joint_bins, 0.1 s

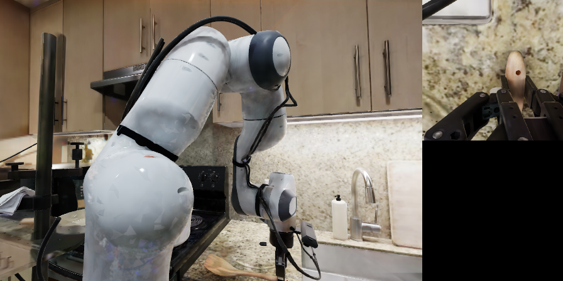R joints -3 30 13 -132 -11 162 -101, 503 107 26, 0 2 -100, -85 -52 -2, 23. Camera -81 -308 460, 60 80 3, 80 -60 -2

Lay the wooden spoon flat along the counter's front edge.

127 128 129 129 129 126 127 155
